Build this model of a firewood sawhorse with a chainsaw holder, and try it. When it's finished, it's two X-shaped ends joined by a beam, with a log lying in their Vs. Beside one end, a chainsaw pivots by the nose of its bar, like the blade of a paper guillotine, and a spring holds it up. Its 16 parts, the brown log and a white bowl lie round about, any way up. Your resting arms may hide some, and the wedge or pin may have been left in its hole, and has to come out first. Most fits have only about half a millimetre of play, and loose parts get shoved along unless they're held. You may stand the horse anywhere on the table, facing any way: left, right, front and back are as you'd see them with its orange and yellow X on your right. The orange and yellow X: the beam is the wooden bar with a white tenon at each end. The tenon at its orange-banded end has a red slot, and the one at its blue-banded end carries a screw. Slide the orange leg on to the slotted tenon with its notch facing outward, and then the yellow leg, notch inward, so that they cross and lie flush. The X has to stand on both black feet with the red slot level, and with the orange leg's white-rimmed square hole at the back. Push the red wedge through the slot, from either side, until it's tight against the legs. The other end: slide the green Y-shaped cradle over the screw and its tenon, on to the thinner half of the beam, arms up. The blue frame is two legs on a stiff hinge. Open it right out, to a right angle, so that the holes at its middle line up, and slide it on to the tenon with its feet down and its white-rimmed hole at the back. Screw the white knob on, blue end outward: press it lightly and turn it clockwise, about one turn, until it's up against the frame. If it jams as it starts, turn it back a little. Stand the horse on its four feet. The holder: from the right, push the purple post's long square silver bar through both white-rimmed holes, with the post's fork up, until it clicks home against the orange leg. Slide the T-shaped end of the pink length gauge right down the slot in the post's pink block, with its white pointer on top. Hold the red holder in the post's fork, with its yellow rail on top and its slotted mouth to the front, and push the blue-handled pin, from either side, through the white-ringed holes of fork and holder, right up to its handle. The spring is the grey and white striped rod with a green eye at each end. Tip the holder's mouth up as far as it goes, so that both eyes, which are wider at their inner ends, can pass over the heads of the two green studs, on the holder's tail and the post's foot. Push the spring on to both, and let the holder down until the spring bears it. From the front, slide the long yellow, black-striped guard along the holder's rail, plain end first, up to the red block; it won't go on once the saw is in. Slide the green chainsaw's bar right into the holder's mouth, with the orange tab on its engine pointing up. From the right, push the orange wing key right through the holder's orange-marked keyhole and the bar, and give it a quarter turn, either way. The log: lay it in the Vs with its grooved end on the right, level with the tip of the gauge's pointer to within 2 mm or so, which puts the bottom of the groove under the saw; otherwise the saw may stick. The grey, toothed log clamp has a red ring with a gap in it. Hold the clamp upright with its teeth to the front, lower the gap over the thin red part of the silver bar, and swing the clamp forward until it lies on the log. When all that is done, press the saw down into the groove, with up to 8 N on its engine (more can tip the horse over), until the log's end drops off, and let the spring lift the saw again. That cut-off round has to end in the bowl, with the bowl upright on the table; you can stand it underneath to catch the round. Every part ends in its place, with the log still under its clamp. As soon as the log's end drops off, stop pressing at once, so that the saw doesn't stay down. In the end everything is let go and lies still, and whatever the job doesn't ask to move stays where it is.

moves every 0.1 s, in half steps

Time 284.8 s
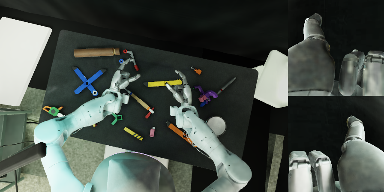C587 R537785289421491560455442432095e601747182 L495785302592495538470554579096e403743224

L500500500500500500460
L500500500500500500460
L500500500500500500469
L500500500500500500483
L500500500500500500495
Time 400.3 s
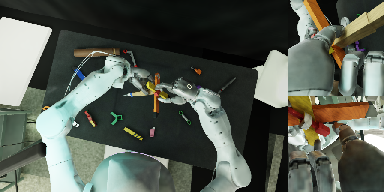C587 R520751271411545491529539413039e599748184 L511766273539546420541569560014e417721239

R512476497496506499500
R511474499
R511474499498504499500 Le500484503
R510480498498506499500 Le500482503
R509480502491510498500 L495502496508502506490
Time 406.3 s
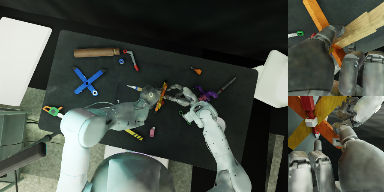C587 R534794272403526504479431431039e602752171 L518800272506599514536485592014e454690239

R497506503
R497506503497500503500
R497504500
Re505492504
Re505492504
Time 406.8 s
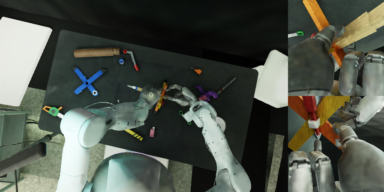C587 R534795272403524503480429432039e601753172 L518800272506599514536485592014e454690239

hold
hold
hold
R496500502501502498500 L500502500
R492500504 L500502500500500497490
R490502502503500497500 L498502499
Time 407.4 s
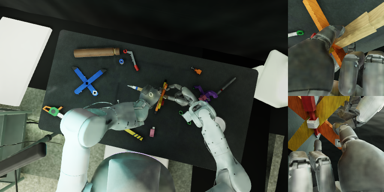C587 R533795273403525505479430432039e601752172 L518800272507599514536484592014e453690239

R490500502 L498504499
R493500502503500500500 L500504500501498498490
R493500502
R494500501501500498500
R494502501
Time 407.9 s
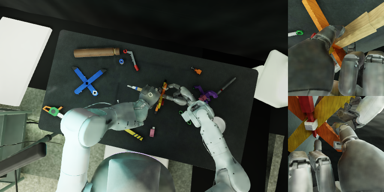C587 R531795273404526505478432430039e600753173 L518801272508599514535484592014e453690239

R493502502
R490500502
R492500504
R493500502 Le511494496
R493500502 Le511494496
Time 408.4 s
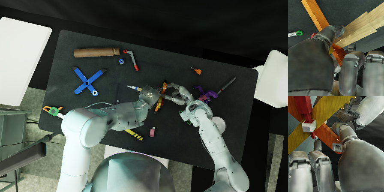C587 R529795274404526505478432430040e600754174 L518801272508599515535484592014e454690239

R493502502
R493502502
R497500500500500500460
R500500500500500500460
R500500500500500500481
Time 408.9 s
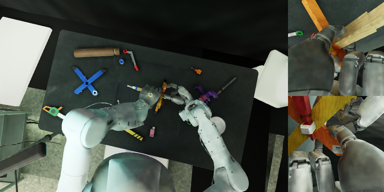C587 R528795274404526505478432430024e599754174 L518801272508599515535484592014e455690239

R500500500500500500480
R500500500500500500480
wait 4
L500500500500500500524
L500500500500500500524
L500500500500500500514
hold
hold
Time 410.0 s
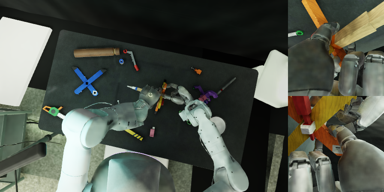C587 R528795274404526505478432430024e599754174 L518801272508599515535484592031e454688239

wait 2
L482464506
L464426512
L477406512
L496400505
L500444503
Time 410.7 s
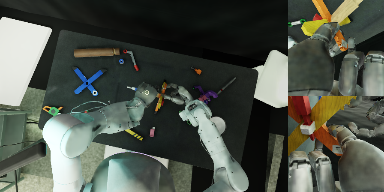C587 R528795274404526505478432430024e599754174 L513781273508599515535484592031e446675235

L499488502
hold
hold
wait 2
L493502502498496499500e496502502
L473510502490486497500e482504503
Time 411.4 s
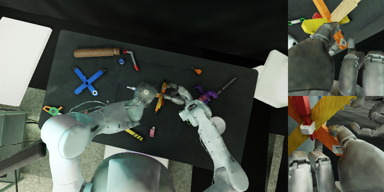C587 R528795274404526505478432430024e599754174 L513781273508599514534484593031e445674234

L448518501481474492500e462508506
L427526498473462489500e444512509
L411534493467450487500e430516508
L401540482461444484500e421520503
L397544471457438481500e412524498
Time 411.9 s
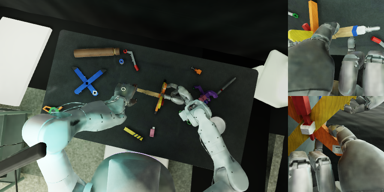C587 R528795274404526505478432430024e599754174 L489790270521597488488515598031e426678236

L399544460455432479500e407530492
L403544448455432479500e407532485
L414542438457432481500e411534477
L426538436458434482500e416534474
L440532437461440482500e425532468
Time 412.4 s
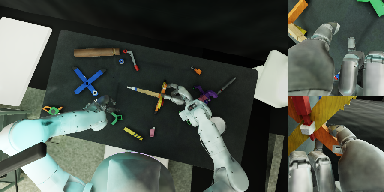C587 R528795274404526505478432430024e599754174 L465802254552581473441557558031e403687231

L454526440467446484500e437530470
L464520448473454489500e449524471
L477514461479468491500e463518478
L488508477488482496500e480510487
L496502492496494499500e494504495
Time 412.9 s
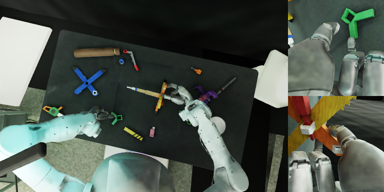C587 R528795274404526505478432430024e599754175 L458806243566571477434570526031e392692225

hold
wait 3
R498500496502486501490
R497498495500472503490
R497498495500468503490
R497498495502468504490
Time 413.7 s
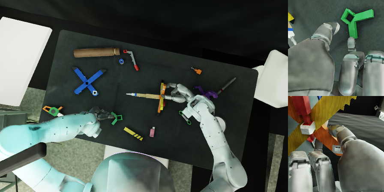C587 R528795273404524486494432427024e597753180 L458806243566571476434570525031e392692225

R495498493500470503490
R495500493500472503490
R497500497500482503490
R497500497502484501490
R497502495502478501490
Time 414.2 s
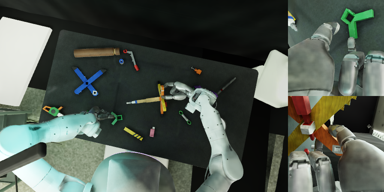C587 R527795271408522467510433427024e593753187 L458806243566571476434570525031e392692225

R497502495499480502490
R497502497500490500490
hold
hold
hold
L500484500
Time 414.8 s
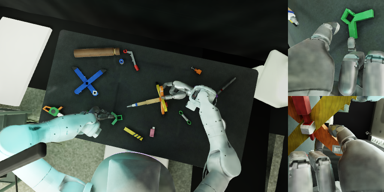C587 R527795270411521459517433428024e591752191 L458806243566571476434570525031e392692225

L500470500
L502482501
L502496501e509488505
Le509490505
hold
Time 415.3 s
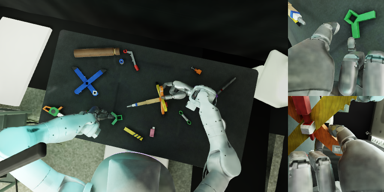C587 R527795270411522459517433428024e591752191 L458802243566571476433570525031e392688224

hold
hold
L499500502503502500500e498500499
L496504505504506501500e500500500
L492506509507510503500e503500503
L492508514513514506500e506500505
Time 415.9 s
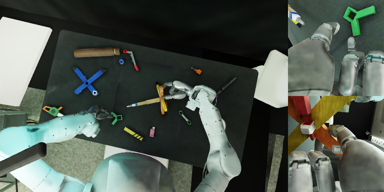C587 R527795270411522459517433428024e591752191 L457803244564573476434569530031e392688224

L491510518518520507500e509500508
L489512520519524508500e509502508
L491512521522528508500e511502509
L492512522524532509500e512502510
L492510522525536510500e514502511
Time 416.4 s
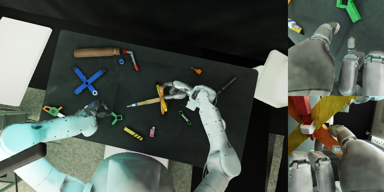C587 R527795270411522459517433428024e591752191 L455806251551583477443553563031e396689227

L495510522527538508500e516502513
L499510520527542508500e517504514
L503510515527544508500e517504514
L507510513526546506500e517506514
L509510508525548507500e517506514
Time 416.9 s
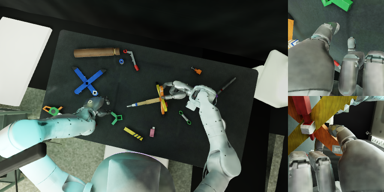C587 R527795270411522459517433428024e591752191 L455809256536592481474529592031e400690230

L512508502523550506500e518504512
L514508496522550505500e518504512
L513510490521550506500e518506512
L513510484517550504500e517506511
L512510482516548503500e517506511
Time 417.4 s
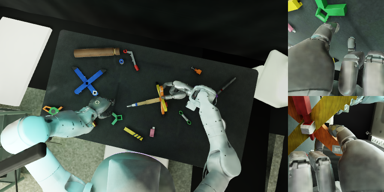C587 R527795270411522459517433428024e591752191 L459811254524596485516511598031e404691233

L509512479513546503500e515506510
L509512476512542502500e514506508
L506510477510538503500e514506508
L503508477509534502500e512504507
L502508478504530501500e511504506
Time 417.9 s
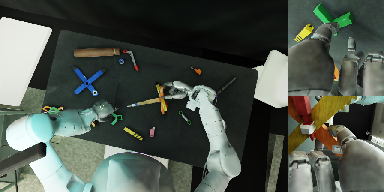C587 R527795270411522459517433428024e591752191 L461814247516598488554501584031e408693235

L501508483504524501500e509504505
L500506487504516501500e505504504
L501502493502508501500e502502501
Le502500501
hold
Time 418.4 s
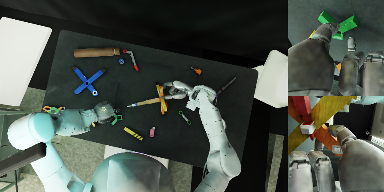C587 R527795270411522459517433428024e591752191 L461815245514598489563500578031e409693236

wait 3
L500506500
L497510500
L497510500498502499500e479516494
L500508500e475516493
L498508499
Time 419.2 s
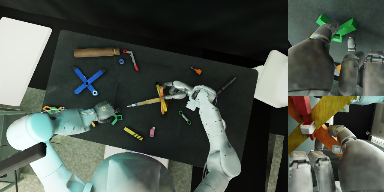C587 R527795270411522459517433428024e591752191 L461817245514598488564500577031e407696235

L500508500
L500508500
L500506500e485512496
L500506500e482512493
L498506499
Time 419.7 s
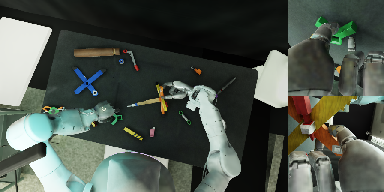C587 R527795270411522459517433428024e591752191 L461818245514598488564500577031e405699235

L500506500500500500490
L499506502500500500490
L500508500
L501508498
L500508500e488512496
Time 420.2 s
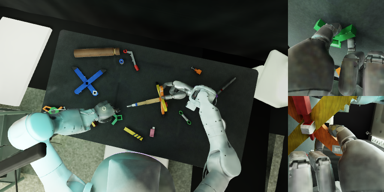C587 R527795270411522459517433428024e591752191 L461820245514598488564500577024e405700235

L500504500e485510493
L498502499500500500477
L500500500500500500477
L500500500500500500492
L500502500500500500492
L500500500500500500492
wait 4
L497472503496490499492
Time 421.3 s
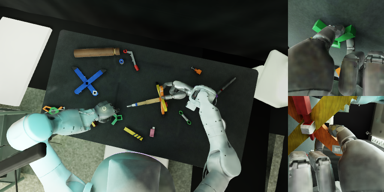C587 R527795270411522459517433428024e591752191 L461819245515598488562500578012e403701234

L498442506488480498492
L498458512484474495492
L499482514482472493492
L497492513481470495492
L497494513481470495492
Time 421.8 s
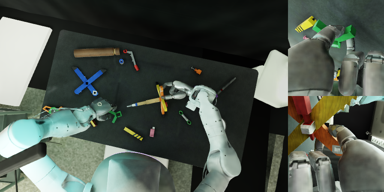C587 R527795270411522459517433428024e591752191 L460812248524594477540512591012e395697229

L497496510481470495492
L497496510482470493492
L498494512481470492492
L498494512479468494492
L497494510481468495492
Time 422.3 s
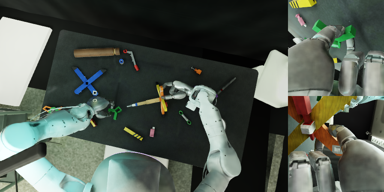C587 R527795270411522459517433428024e591752191 L459811251537587469513528595012e391699225

L496496512481470495492
L498496512481470495492
L498494512481470495492
L497494510479470494492
L497496510479470494492
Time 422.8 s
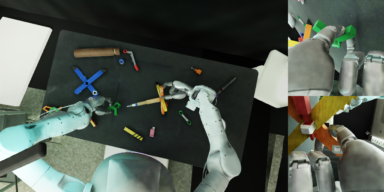C587 R527795270411522459517433428024e591752191 L458809254550579466491545589012e387701222

L501496508481470495492
L502494507479470494492
L503492505478472492492
L502492507478472495492
L503492505478472495492
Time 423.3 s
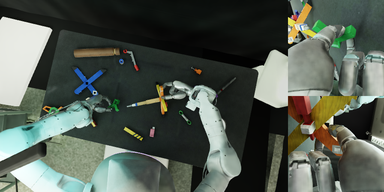C587 R527795270411522459517433428024e591752191 L459807256564569467470562572012e385702220

L505492504478472492492
L507492501478472492492
L507492501477472494492
L507490501477472494492
L510490498478474492492
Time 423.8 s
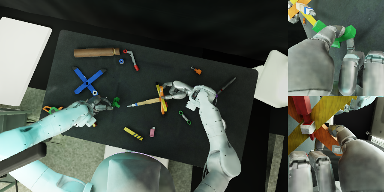C587 R527795270411522459517433428024e591752191 L461805256577558472458578547012e383703218

L512490497476474491492
L512490497475474493492
L511490496476474491492
L512488494476474491492
L514488496475474493492e505492507
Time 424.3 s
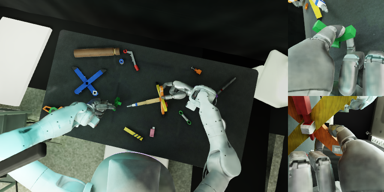C587 R527795270411522459517433428024e591752191 L465801254588544482458590512012e382705217

L515488494475476490492e508490509
L517488495476476491492
L515488494476476491492
L515488494475476490492
L515488494473474492492
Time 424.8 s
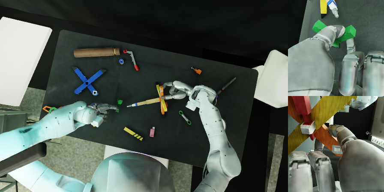C587 R527795270411522459517433428024e591752191 L469798253594532495467593481012e382704217

L513488493475474493492
L513488493476476491492e505492504
L515490494475476490492e505492507
L517488495476476491492
L516488493476474491492
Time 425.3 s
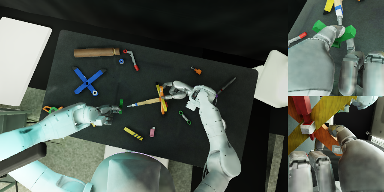C587 R527795270411522459517433428024e591752191 L473795251596526509481587455012e382704217

L515488494475474490492
L513488493475476490492
L515488494476476491492
L515490494475474493492e502498501
L513490493473474492492e500498500
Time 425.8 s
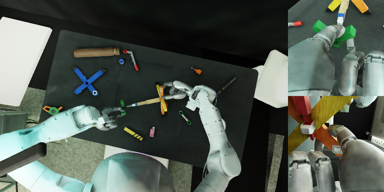C587 R527795270411522459517433428024e591752191 L478791249593521530505573431011e381706216

L508492496487488494492
hold
hold
hold
L503502503
L506502502
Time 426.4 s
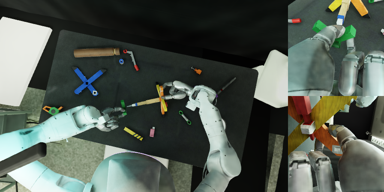C587 R527795270411522459517433428024e591752191 L479790249593521531508570429011e382706216

L507500503
L507500503
L506502502
L507502503
L505502504
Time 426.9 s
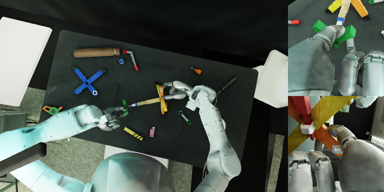C587 R527795270411522459517433428024e591752191 L481791250593521531508570429011e383706218

L504500501
L507500501
L509502502
L506502502
L506500502
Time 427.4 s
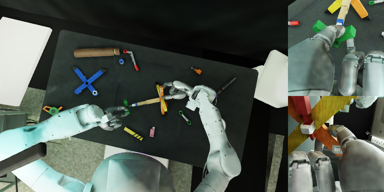C587 R527795270411522459517433428024e591752191 L483791250593521531508570429011e384706220

L509500502
L507500501
L504500501
L506502502
L507502503
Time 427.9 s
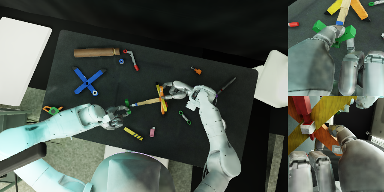C587 R527795270411522459517433428024e591752191 L484791251593521531508570429011e386706221

L507500501
L507500501
L509500502
L506502502
L504502501
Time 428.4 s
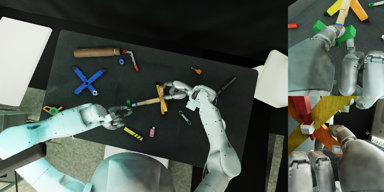C587 R527795270411522459517433428024e591752191 L486791251593521531508570429011e387707222

L506500502
L507500501
L507500501
L509502502e510494510
L507502503e511494512
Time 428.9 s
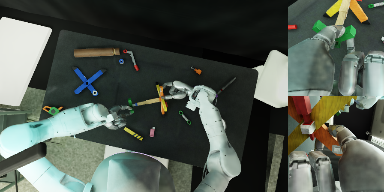C587 R527795270411522459517433428024e591752191 L488791251593521531508570429011e389706224

L504500501
L504500501
L507500501
L509500502
L507500503
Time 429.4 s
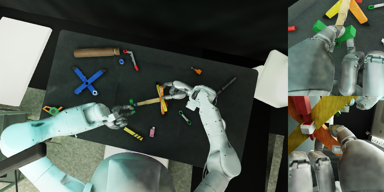C587 R527795270411522459517433428024e591752191 L490791252593521531508570429011e390706225

L506502502
L507502501
L506500499
hold
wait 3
L502502501499502502492
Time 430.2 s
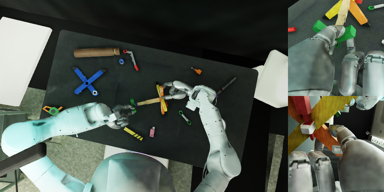C587 R527795270411522459517433428024e591752191 L491791252593521531508570429011e391706226

L503502503
L506500502
L507500501
L507502501
L507502501
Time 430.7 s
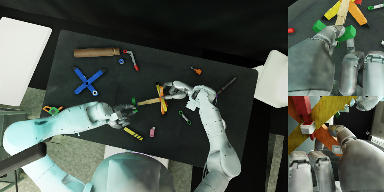C587 R527795270411522459517433428024e591752191 L493791252593521531507570429011e393707228

L507500501
L506500502
L506502502
L507502501
L507500501
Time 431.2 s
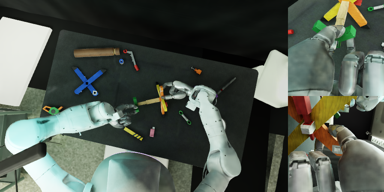C587 R527795270411522459517433428024e591752191 L495792253593521531507570429011e394707229

L509500502
L507500503
L506500502
L506502502
L507502501
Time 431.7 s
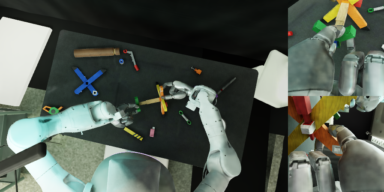C587 R527795270411522459517433428024e591752191 L497792253593521531507570429011e396707230

L507500501
L506500502
L506502502
L507502501
L507500501
